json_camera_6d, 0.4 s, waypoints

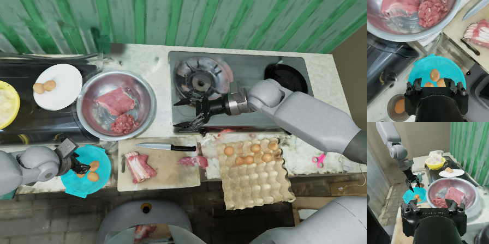R -28 -24 797, -92 17 35, 1 -89 45, 77. L -398 157 942, 1 13 99, 75 66 -10, 63. Camera 1137, 16 -33 -93
{"right": {"position": [-0.028, -0.024, 0.797], "rotation": [-0.389, -0.416, -0.822, 0.010, -0.894, 0.447], "gripper": 0.077}, "left": {"position": [-0.398, 0.157, 0.942], "rotation": [0.666, -0.740, 0.095, 0.746, 0.659, -0.095], "gripper": 0.063}}

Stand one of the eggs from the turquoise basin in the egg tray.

{"right": {"position": [-0.113, -0.067, 0.819], "rotation": [-0.403, -0.472, -0.784, -0.202, -0.790, 0.579], "gripper": 0.058}, "left": {"position": [-0.399, 0.176, 0.975], "rotation": [0.694, -0.703, 0.154, 0.720, 0.685, -0.115], "gripper": 0.054}}
